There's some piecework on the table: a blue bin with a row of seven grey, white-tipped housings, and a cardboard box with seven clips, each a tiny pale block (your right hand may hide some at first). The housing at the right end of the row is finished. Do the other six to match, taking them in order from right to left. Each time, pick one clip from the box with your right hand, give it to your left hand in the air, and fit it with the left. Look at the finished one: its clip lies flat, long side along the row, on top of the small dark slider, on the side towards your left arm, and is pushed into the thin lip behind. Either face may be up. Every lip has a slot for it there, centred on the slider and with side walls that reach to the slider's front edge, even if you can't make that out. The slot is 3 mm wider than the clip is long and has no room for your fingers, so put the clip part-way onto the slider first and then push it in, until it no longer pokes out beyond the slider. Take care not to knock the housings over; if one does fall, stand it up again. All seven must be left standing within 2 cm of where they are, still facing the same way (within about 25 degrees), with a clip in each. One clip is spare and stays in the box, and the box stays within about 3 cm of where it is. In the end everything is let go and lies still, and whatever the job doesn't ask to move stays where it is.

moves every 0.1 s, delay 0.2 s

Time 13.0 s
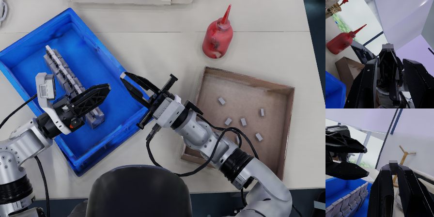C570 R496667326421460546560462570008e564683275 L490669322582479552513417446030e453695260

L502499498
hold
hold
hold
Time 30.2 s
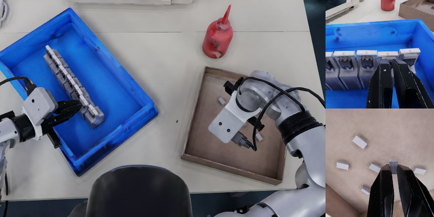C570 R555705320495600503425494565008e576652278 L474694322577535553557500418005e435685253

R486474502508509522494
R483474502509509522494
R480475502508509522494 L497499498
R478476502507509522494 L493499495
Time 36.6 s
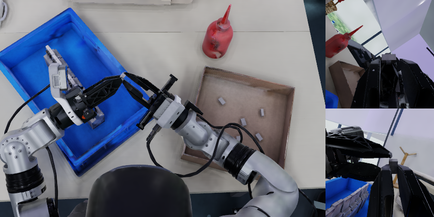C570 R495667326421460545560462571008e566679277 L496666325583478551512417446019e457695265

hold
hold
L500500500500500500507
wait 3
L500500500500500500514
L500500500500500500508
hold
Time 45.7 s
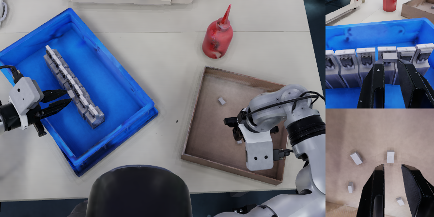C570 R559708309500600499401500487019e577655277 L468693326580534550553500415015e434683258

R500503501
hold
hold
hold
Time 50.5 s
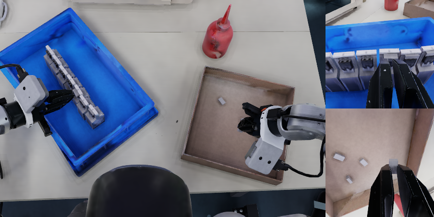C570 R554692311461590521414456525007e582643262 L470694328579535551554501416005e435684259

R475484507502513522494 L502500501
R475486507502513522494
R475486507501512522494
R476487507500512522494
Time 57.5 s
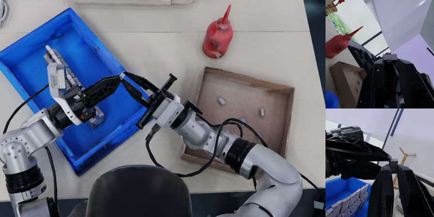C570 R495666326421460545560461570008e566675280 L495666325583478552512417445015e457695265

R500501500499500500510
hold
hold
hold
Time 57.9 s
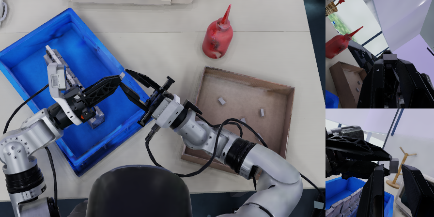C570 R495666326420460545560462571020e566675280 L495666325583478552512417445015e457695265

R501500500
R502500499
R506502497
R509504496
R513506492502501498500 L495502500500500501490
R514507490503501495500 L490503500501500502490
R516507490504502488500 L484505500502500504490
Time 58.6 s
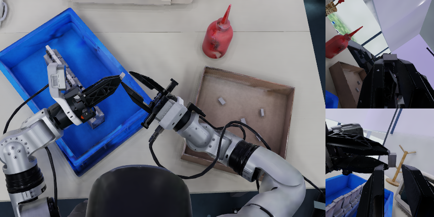C570 R497668325421461547560462571020e568674279 L495666325583478551512417445015e457695265

R516507491505503483500 L481507502502499506490
R517509493506504479500 L479509502503499509490
R515509494506503478500 L479508502504499511490
R516509496506502478500 L479509502506498513490
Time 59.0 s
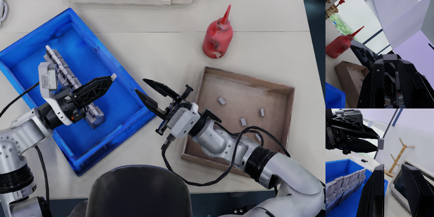C570 R504671323417472548556451567020e574670275 L491667324584480550515420442015e452693265

R517509496506501478500 L479508502507498514490
R518509497506501477500 L478508503507498514490
R518509498506500477500 L479507503507499514490
R518509499506499477500 L478507503507498514490
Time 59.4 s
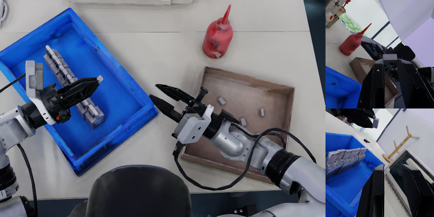C570 R511674322414491550542433561020e579661270 L484669324587489548526428436015e445690264

R518510499506498478500 L478508503508498514490
R520509500507498478500 L477507503508498514490
R521509501507498477500 L477507503509497515490
R522509502507497477500 L476506503509497515490
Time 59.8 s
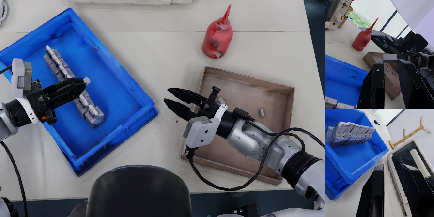C570 R517677321413512549521421557020e582653267 L478671324588499547537439430015e438685263

R522509502506496477500 L476506503509497515490
R523509502506495477500 L475505504509498515490
R524509502506495477500 L476505504509498515490
R524509502506494477500 L475506504509497515490
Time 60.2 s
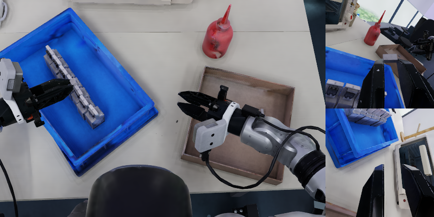C570 R523680320416531545496414551020e583649264 L472673324588509547546453424015e434681261

R524509503505494477500 L475507503509497515490
R525509503505493478500 L475507504509497516490
R526509503504493478500 L475507504509497516490
R527509503504492478500 L476508504510498516490
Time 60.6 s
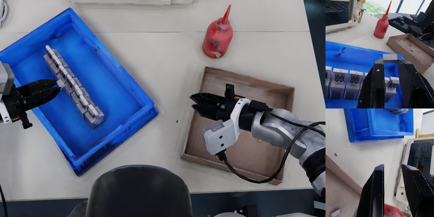C570 R530683320423549541470416545020e583646263 L466675324586518548552469420015e431678259

R526508503504491478500 L476510504510498516490
R525508502503490478500 L478512504509498515490
R526508502502490479500 L480514504508497514490
R526508502502489479500 L485515505506497511490
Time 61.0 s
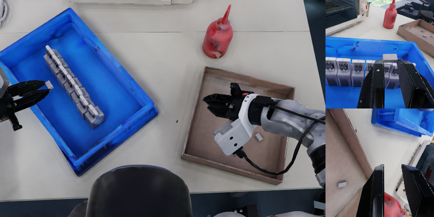C570 R537686320434566535444425536020e582646265 L460679324582527551555485418015e429676258

R527509502501489479500 L489517505506497510490
R527509502501489480500 L493518505504498507490
R527509501500489480500 L496519505503498505490
R527509501499488480500 L499519508502498503490
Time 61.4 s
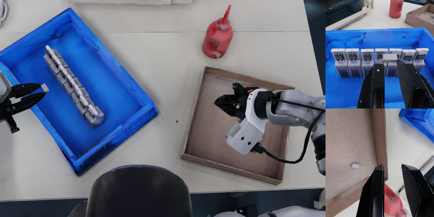C570 R544688320447580527423441524020e581646269 L457684325579533553557497418015e430677257

R526509501499487481500e493507517 L502520510502498503490
R526511501498487481500e492507518 L506515513501497503490
R526510501498487482500 L509512514501497502490
R526511501497487481500 L508506512501498502490
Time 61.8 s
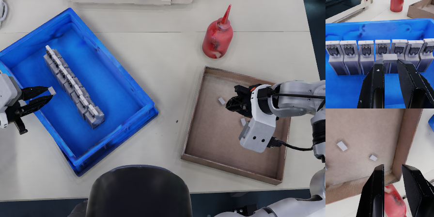C570 R551692320462591518409460510020e579647274 L460691327578534553556499417015e432680258

R525513500496487482500 L505503510
R522515500495487482500 L501500508501498502490
R525519498494487480500 L500500507501497502490
R519524496492487482500 L497500505501497502490
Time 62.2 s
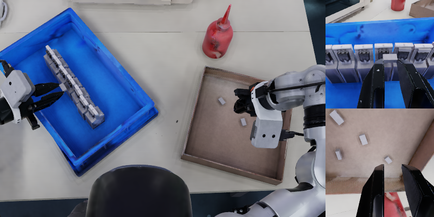C570 R557695321477597511403478493020e575649280 L464694330578534553556499417015e434682260

R517523497493488483500 L496499504501498502490
R512514500496493488500 L495498504
R510511501498497493500e496495504 L495498503
R506510502500499497500e497494502 L494498503
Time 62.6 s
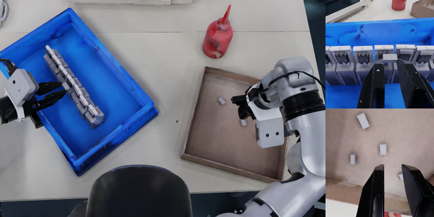C570 R561703320494600501403494478020e571648284 L465694331578534553557499418015e434682261

R505513500 L494498503
R504512498499501498500 L495498502
R503509500 L496498502
R503508501 L497498501
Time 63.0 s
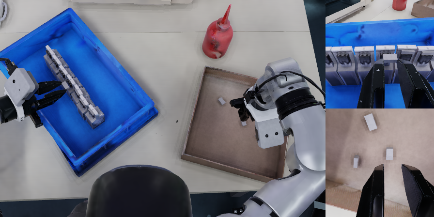C570 R562706320498600500403498475020e570647285 L465694331577535554557500418015e434682261

R502508501
R503507501e498496502
R504504501e498495502
R504503501
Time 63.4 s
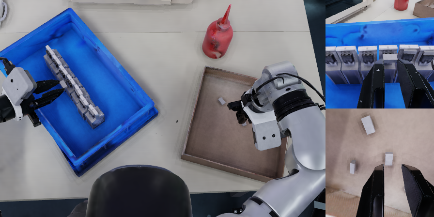C570 R562709320499600500403499474020e570648286 L464694332576535554558500418015e434682261

R504502499
R504500501
R503500501
R504500501
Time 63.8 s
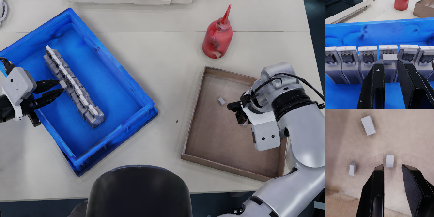C570 R562710320499600500403499474020e570647286 L464694332576535554558500418015e434682261

R504499501
R502499501
hold
hold
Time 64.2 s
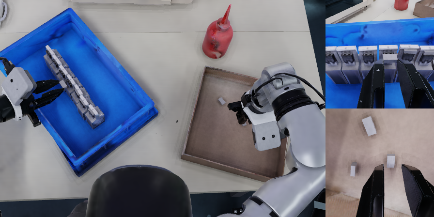C570 R562710320499600500403499475020e570647286 L464694332576535554558501418015e434682261

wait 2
R500503500 L501500501
R501506499 L502500501
R501508499 L503500501
R501508499 L503500501
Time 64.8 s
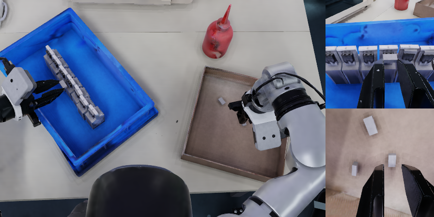C570 R563710320499600500403499476020e570647286 L464694332576535555558501419015e434682261

R500507500 L504500501
R500507500 L505500501
R500506500 L504501501
R501504500 L505501501
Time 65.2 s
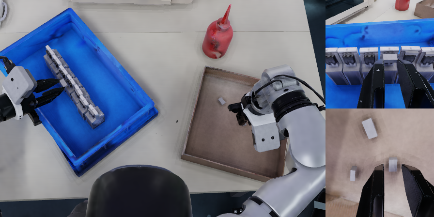C570 R563712320499600500403499476020e570648286 L464693332576535555558501419015e434682262

R501503500 L504501501
R501503500e498496502 L504501500
R501503499e498495502 L503501500
R499502498 L503501501
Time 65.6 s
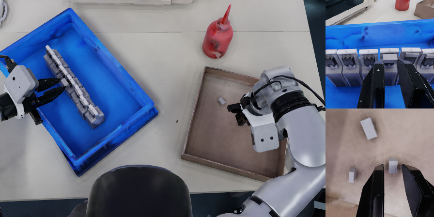C570 R563713320500600500403500476020e570649286 L465693333576535555558501419015e434682262

R498502498 L504501501500501499508
R498501499 L504501501
R499501499499499501480 L504501500
R498501499499499501480 L504501501
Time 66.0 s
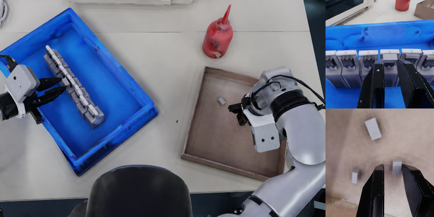C570 R564714320501600500403501476020e569648286 L465693333576535555558501419015e435682262

R499501499499499501492 L504501501
R499501499499500500494 L503501501
R499500499500500500494 L502502500
R499500499500500500494 L502502500
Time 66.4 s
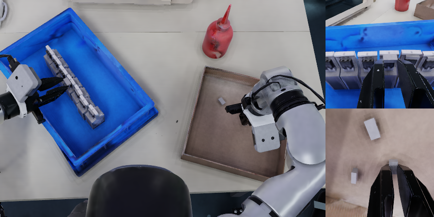C570 R563714320500600500403500475007e569648286 L466694333576535555558501419015e435682263

L502501500
hold
hold
hold
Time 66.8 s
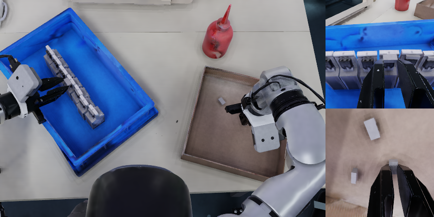C570 R563714320500600500403500476007e569647286 L466694333576535555558500419015e435682263

hold
hold
L500500500500500500514
L500500500500500500505
hold
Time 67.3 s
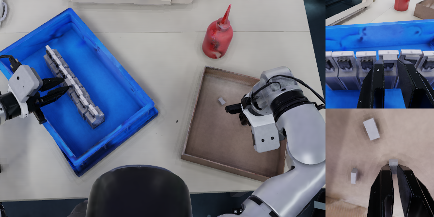C570 R563714320500600500403500476007e569647286 L466694333576535554558500418017e435682263

hold
hold
hold
hold
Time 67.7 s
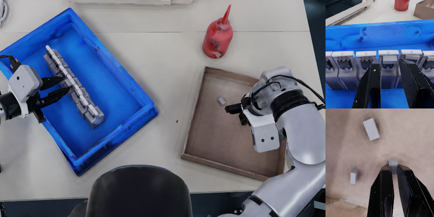C570 R563714320500600500403500476008e569647286 L466694333576535554558500418020e435682263

L499500500
L497501499
L496501498
L495501497
L495501497
L496500498
L497500498
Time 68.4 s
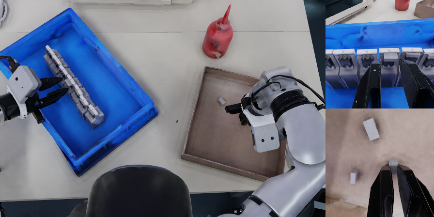C570 R563714320500600500403500476008e569647286 L466695333576534555558501419020e435682262

L497500499
L497500499
L498500499
L498500499
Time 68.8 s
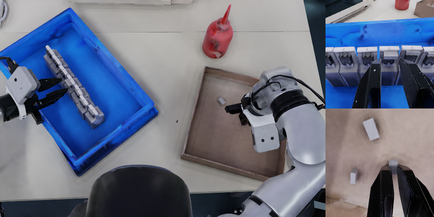C570 R563714320500600500403500476008e569647286 L465695333576534555558500419020e435682262

hold
hold
hold
hold
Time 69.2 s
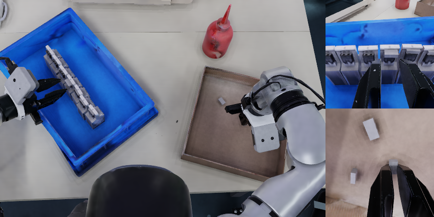C570 R563714320500600500403500476008e569647286 L465695332576535555558501419020e435682262

L500500500500500500487
R500499500 L500500500500500500487
R500498500 L502499501500500500493
R500497500 L503499501
R500492500 L504499502
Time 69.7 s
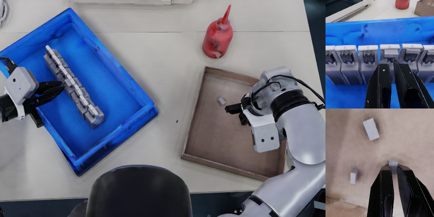C570 R563714320500600500403500476008e569647286 L465695332576535555558501419006e435682262

R500487502 L505500503
R500481504502501501494 L505500503
R499477504503502503494 L506500503
R499475504505507508494 L506500503
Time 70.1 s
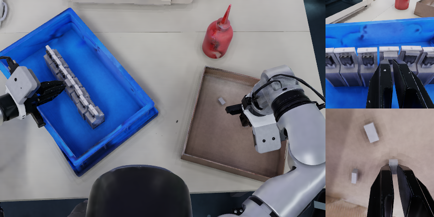C570 R563712319500600498403500476008e570646286 L465694333576535555558501419005e435682262

R498474504506511511494 L505500503
R496474504507514514494 L504500502
R493474505508515516494 L503501502
R491474505508516517494 L503501501
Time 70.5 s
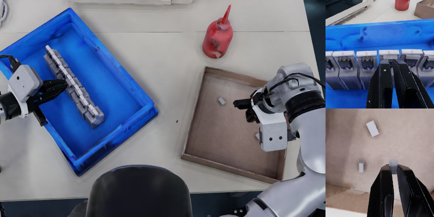C570 R564704319491600503401492485008e572643282 L466694333576535555558501419005e435682263

R488474506508515517494e507489485 L502501501
R484475507507515518494e506490487 L498500498
R483478505505515518494 L494499495
R480484503503515519494 L489495492500500500525
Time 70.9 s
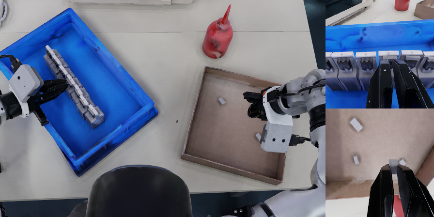C570 R562696320474596513403474502008e576640277 L467694333576535555558501418005e435682263

R477482505504514519494 L486489491500500500525
R475483505504514520494 L489483492501500499514
R475484505503514520494 L491481494
R475486505502513521494 L493480494499500496500
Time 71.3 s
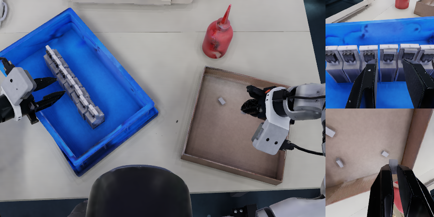C570 R556691320458588522413454518008e578639272 L463693331576536555558501419029e433681261

R474487505501513521494 L494480495497500494500
R474488504500513521494 L495481495495500492500
R475488504500513521494 L495481495494500490500
R475488505499512521494 L499479495494500488500
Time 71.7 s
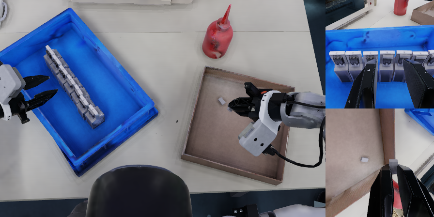C570 R548687320443577530430436530008e580639267 L461687329577534554558498419029e431679260

R475487505499511522494 L501479495493500486500
R475487505499511522494 L505481493492500485500
R477487504499511522494 L508482492492500485500
R477488504498510523494 L512484492492500485500
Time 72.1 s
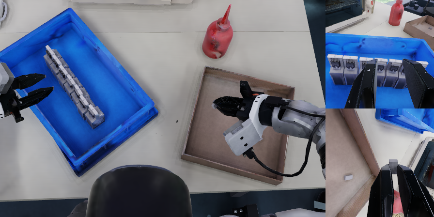C570 R540685320431562537452422540008e581640265 L460681328581528552557483420029e430677260

R477488504497509523494 L514488492492500485500
R476488504497508523494 L515491492491500485500
R476487504497507523494 L516492492491500485500
R477488504496507523494 L516494492491500485500
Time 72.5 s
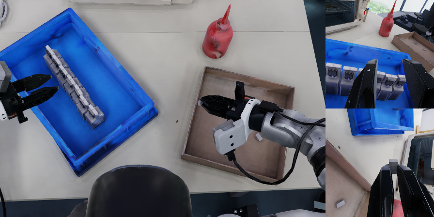C570 R533682320421544543478415548008e581641265 L465676326585518550553467422029e431678260

R478488504496506523494 L517495491492500485500
R478488503495505523494 L517496492491500485500
R478488503495504523494 L517496492491500485500
R478488503495504523494 L517497492491501485500
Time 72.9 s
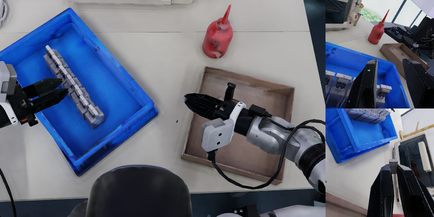C570 R524679321415525547504415553008e581644268 L470674323587508549547451426029e434682260

R478488503495503523494 L518496491492501485500
R479487503496502523494e496519512 L518497492492501485500
R479486502496501523494e495521513 L519497492491501485500
R480482505497501523494 L518497493491501486500
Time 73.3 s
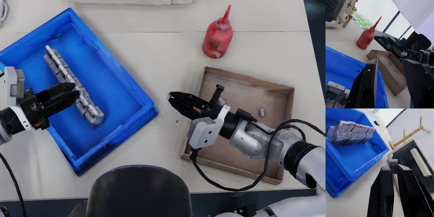C570 R516677321413506548528424559008e579648273 L476672321587497550537437432029e439687259

R479481506498500523494 L519496492491502486500
R480485505496498523494 L519496493492502486500
R481486505496498523494 L520496493492502486500
R482485507497497523494 L520496495493502488500
